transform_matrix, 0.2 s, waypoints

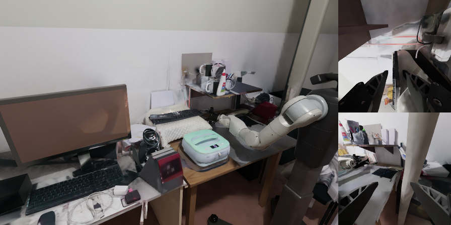R 250 -408 258, 90 35 -26, 36 -93 1, 82. L 668 322 161, 88 48 -1, -1 0 -100, 37. Camera -473 1065 744, 85 -34 -40, -37 -93 0
right matrix: 0.243 0.360 0.901 0.250 0.102 -0.933 0.346 -0.408 0.965 0.008 -0.264 0.258; gripper: 0.082
left matrix: 0.481 -0.006 0.877 0.668 -0.877 -0.004 0.481 0.322 0.000 -1.000 -0.008 0.161; gripper: 0.037

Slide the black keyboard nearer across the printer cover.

left matrix: 0.481 -0.009 0.877 0.675 -0.877 -0.006 0.481 0.326 0.001 -1.000 -0.011 0.160; gripper: 0.036
